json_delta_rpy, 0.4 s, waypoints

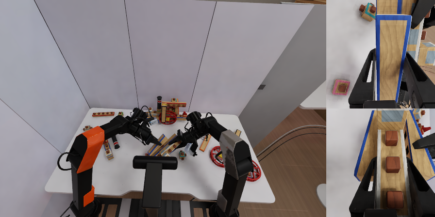R 255 -74 164, -19 79 -59, 26 62 74, 32. L 269 -4 165, -11 -79 -60, -77 -32 56, 31. Camera -100 -13 808, 70 -1 -72, 3 -100 4

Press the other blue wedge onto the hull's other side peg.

{"right": {"position": {"x": 0.0, "y": -0.1, "z": -0.3}, "grip": 0.00}, "left": {"position": {"x": -2.3, "y": -5.8, "z": -7.0}, "rotation": {"roll": 0.2, "pitch": 0.3, "yaw": -0.1}, "grip": 0.00}}
